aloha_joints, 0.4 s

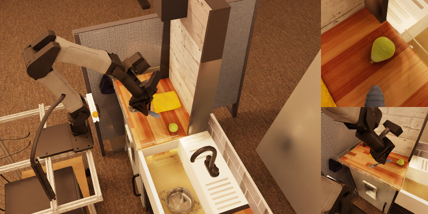R joints 5 71 35 -23 26 36, 261 -26 51, 50 -39 -78, -61 -79 1, 18. Camera 43 -843 990, 22 64 -73, 95 -32 0
[0.096, 1.235, 0.607, -0.408, 0.452, 0.620, 0.24]

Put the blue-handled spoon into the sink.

[-0.363, 1.243, 0.660, -0.321, 0.199, 0.230, 0.00]
